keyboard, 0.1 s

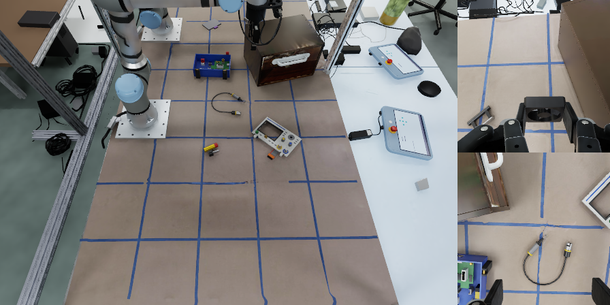R 97 663 905, -3 100 -2, 5 -2 -100, 88. L 124 655 1388, 57 82 7, 1 8 -100, 42. Camera 1006, 0 87 49, 100 0 0

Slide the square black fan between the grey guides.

L> a6 r10 s6 e1 l2 x41
